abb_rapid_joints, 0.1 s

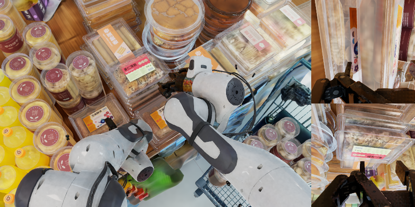R joints 48 -12 -19 -133 37 160 -57, 543 74 382, 44 54 -72, -78 62 -1, 52. L joints 3 1 -10 -161 121 133 -74, 439 296 110, 64 56 -53, 40 35 85, 88. Camera 62 53 1238, 41 5 -91, 12 -99 0
T_ROB_R: MoveAbsJ [47.9,-11.5,-19.1,-133.2,37.3,159.9,-56.9], vmax, fine, tool0;
T_ROB_R: g_MoveTo 52.3;
T_ROB_L: MoveAbsJ [3.1,1.2,-9.8,-160.9,121.0,133.1,-73.8], vmax, fine, tool0;
T_ROB_L: g_MoveTo 87.8;

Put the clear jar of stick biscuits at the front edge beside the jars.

T_ROB_R: g_MoveTo 53.0;
T_ROB_L: MoveAbsJ [3.1,-0.7,-9.9,-161.5,117.7,137.6,-70.9], vmax, fine, tool0;
